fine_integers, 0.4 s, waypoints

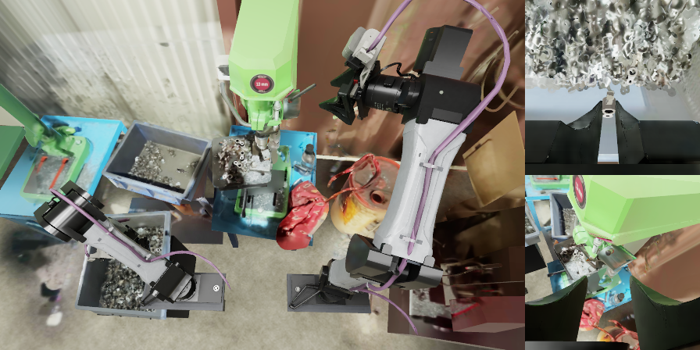R 330 -147 422, 54 79 -30, 84 -46 30, 52. L 124 405 -170, -2 26 -97, 99 15 1, 15. Camera -82 -18 831, 48 1 -88, 2 -100 0
33013,-14718,42243,-18063,-13563,-15767,5186,12380,40532,-16994,-19192,-22255,-2699,1482

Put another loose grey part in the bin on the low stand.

32986,-14697,42260,-18077,-13547,-15745,5200,11629,40939,-20491,-19185,-21974,-2523,796
